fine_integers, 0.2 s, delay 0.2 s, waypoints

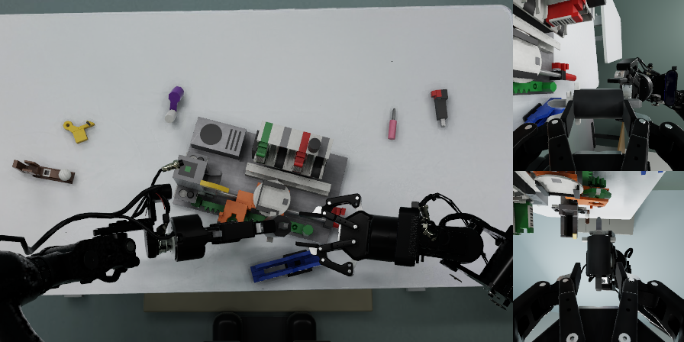R 308 -56 170, 15 96 -24, -99 14 -5, 48. L 313 10 162, 14 -95 -26, -9 -28 96, 59. Camera 186 27 1243, 21 0 -98, -1 -100 0
30783,-5580,17047,-12914,14295,9440,4805,31324,1027,16192,18394,206,1945,5902

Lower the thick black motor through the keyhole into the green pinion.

30760,-5622,16982,-12934,14287,9447,4855,31318,821,16383,18324,223,1931,1872
